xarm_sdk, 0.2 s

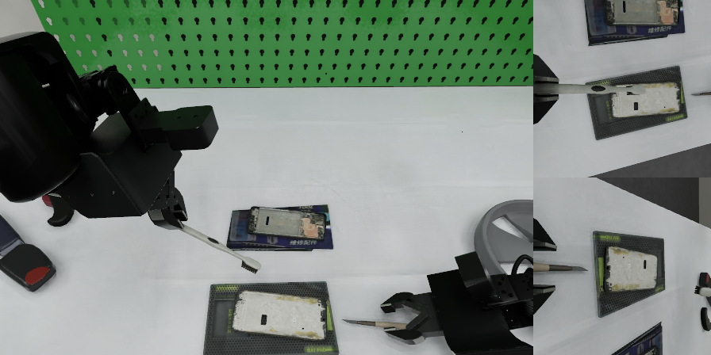R 343 -189 29, 8 84 -54, 100 -9 0, 33. L 427 153 200, -11 -28 -95, -98 19 5, 10. Camera 131 26 580, 70 -2 -71, -2 -100 1
right.set_servo_cartesian([343.4, -188.9, 28.7, -179.7, -57.0, 84.4])
right.set_gripper_position(256)
left.set_servo_cartesian([426.8, 153.4, 200.0, 176.9, -17.2, -100.3])
left.set_gripper_position(76)

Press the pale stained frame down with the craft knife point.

right.set_servo_cartesian([344.5, -185.1, 21.4, -180.0, -57.0, 84.9])
right.set_gripper_position(249)
left.set_servo_cartesian([426.8, 153.5, 199.8, 176.9, -17.2, -100.2])
left.set_gripper_position(23)
